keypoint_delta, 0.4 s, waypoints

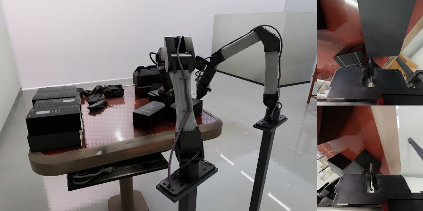R 207 405 1141, -36 92 17, 93 36 -3, 0. L 46 389 1016, 24 95 22, 70 0 -72, 0. Camera 469, 0 36 93, 100 1 0

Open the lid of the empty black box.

R496498498495498494495499494 L498502498515489520515488520
